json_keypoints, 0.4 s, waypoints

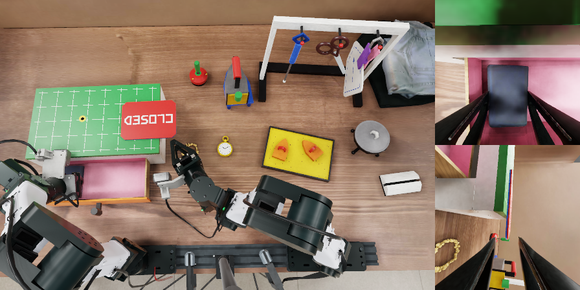R 287 143 115, 84 52 -11, 10 6 99, 35. L 213 448 41, 37 2 -93, 3 -100 -1, 57. Camera 25 35 903, 32 0 -95, -2 -100 0
{"right": {"points": [185.4, 80.4, 128.5, 284.0, 141.6, 87.4, 289.3, 145.0, 142.3]}, "left": {"points": [167.8, 445.2, 152.2, 213.6, 409.0, 40.5, 211.7, 486.1, 41.4]}}

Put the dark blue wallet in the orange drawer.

{"right": {"points": [185.3, 80.5, 128.4, 284.0, 141.6, 87.5, 289.2, 145.0, 141.9]}, "left": {"points": [165.7, 440.9, 147.8, 210.2, 411.0, 36.1, 208.6, 471.9, 35.8]}}
